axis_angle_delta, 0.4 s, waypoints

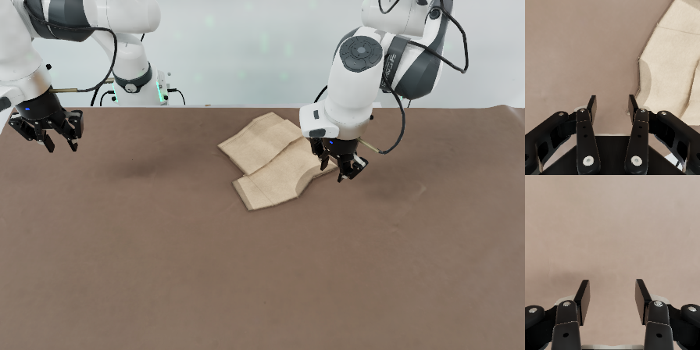R 464 -444 205, 0 1 -100, 4 -100 -1, 46. L 487 152 135, -6 4 -100, -70 -72 2, 46. Camera 1050 -41 877, -60 3 -80, 3 100 2

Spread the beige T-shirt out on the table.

right position: 0.2 0.0 -0.1; rotation: -0.19 0.88 -0.44 0.3; gripper: 4.6
left position: -0.5 -7.9 -6.3; rotation: -0.10 -0.14 -0.99 17.9; gripper: 4.6
